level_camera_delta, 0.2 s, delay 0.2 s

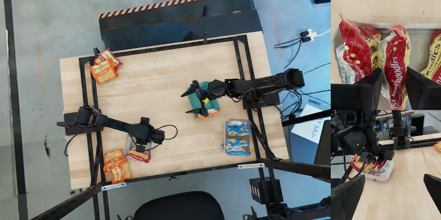R 99 1196 208, -88 37 -29, -24 18 95, 79. L -118 1371 65, -5 100 -4, -14 -5 -99, 25. Camera 1448, 0 99 15, 100 0 0

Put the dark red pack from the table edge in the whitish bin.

R500500500500500500501 L498502496500500501515
